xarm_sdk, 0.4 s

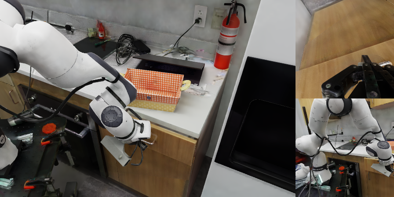R 562 71 77, 24 40 -88, -65 74 16, 0. Camera 555 -570 836, 5 78 -62, 100 -7 0
arm.set_servo_cartesian([562.5, 70.7, 77.3, 169.7, 26.4, -143.4])
arm.set_gripper_position(0)

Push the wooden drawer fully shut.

arm.set_servo_cartesian([587.8, 99.3, 78.1, 168.5, 28.0, -144.7])
arm.set_gripper_position(4)
